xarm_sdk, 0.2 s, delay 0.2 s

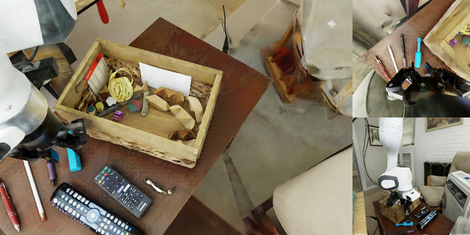R 357 -119 53, 3 0 -100, 46 89 1, 39. Camera 641 -85 545, -31 33 -89, 74 68 -1
arm.set_servo_cartesian([356.5, -119.0, 52.6, 179.3, 1.3, 152.6])
arm.set_gripper_position(393)

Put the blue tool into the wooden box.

arm.set_servo_cartesian([356.5, -121.3, 22.7, 180.5, 0.1, 150.7])
arm.set_gripper_position(386)
